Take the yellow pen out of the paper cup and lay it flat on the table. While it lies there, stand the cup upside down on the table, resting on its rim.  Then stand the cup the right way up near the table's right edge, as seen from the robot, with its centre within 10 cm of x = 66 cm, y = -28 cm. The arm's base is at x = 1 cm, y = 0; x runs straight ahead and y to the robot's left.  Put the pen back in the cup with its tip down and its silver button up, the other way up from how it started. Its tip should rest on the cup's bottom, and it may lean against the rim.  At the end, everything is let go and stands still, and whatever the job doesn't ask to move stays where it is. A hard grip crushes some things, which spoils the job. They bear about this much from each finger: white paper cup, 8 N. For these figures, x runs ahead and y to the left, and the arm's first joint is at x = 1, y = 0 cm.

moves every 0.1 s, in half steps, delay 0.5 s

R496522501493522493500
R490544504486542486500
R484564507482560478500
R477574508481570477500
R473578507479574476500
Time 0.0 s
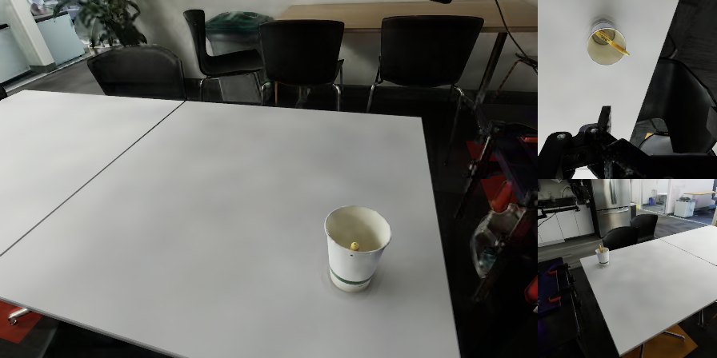C538 R535516316473595485493482402088e662413335

R469574502479576476500
R466572502478576477500
R463570502478576477500
R465572501476576476500
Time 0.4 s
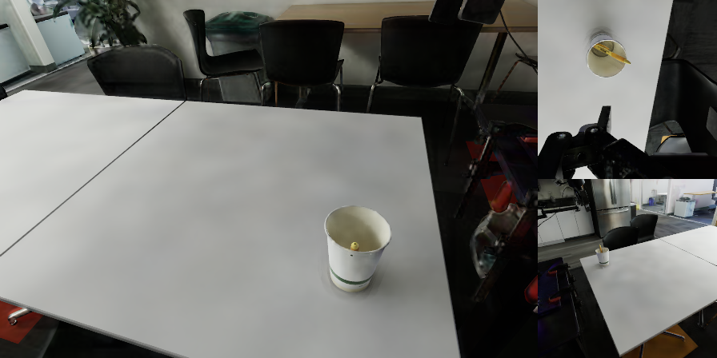C538 R535523317478596484469477408088e657412335

R465572501476576476500
R465574501476576476500
R465574501478578474500
R465574501478578474500
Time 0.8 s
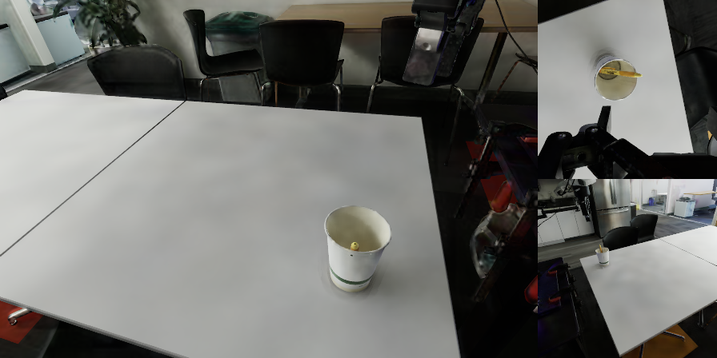C538 R533535318483597481436474428088e645412334

R463574499478578474500
R462574501476576476500
R463574502476576476500
R465570504478572477500
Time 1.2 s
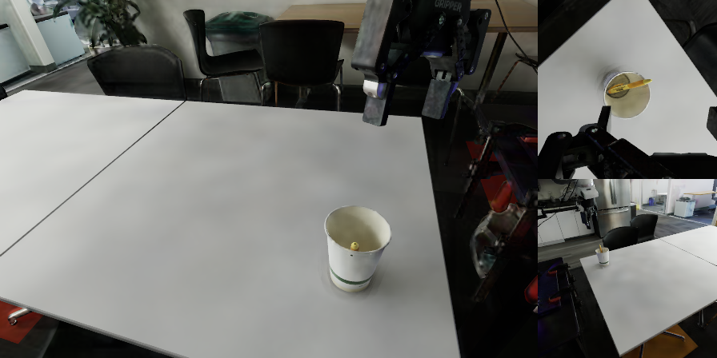C538 R531546319487596476412478459088e632412335

R466566502479570478500
R469552502483556483500
R473538501487542487500
R476520501492528491500
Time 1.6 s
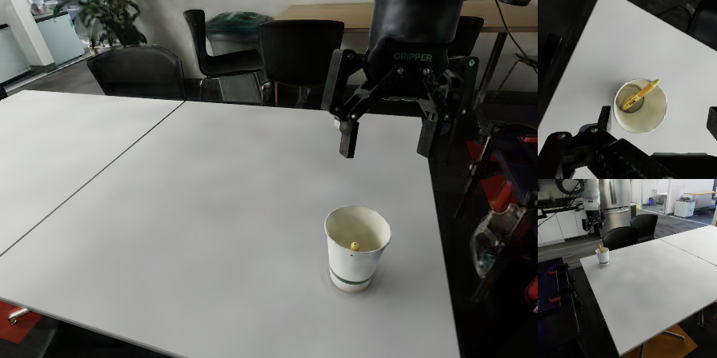C538 R528556319489595470401487496088e620415337

R480508500496518496500
R483500500496512499500
R486496500497508500500
R489496500497508500500
